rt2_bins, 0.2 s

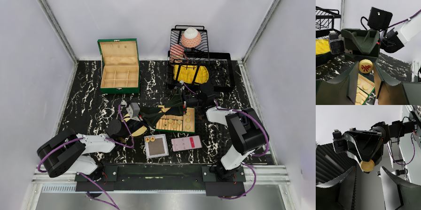R 237 -35 232, -12 99 0, -23 -2 -97, 44. L 222 -7 242, 49 -81 33, -87 -44 21, 25. Camera -163 -6 950, 51 1 -86, 0 -100 -1

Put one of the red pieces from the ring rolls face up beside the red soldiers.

0 132 116 121 112 125 124 117 123 132 123 144 127 127 212
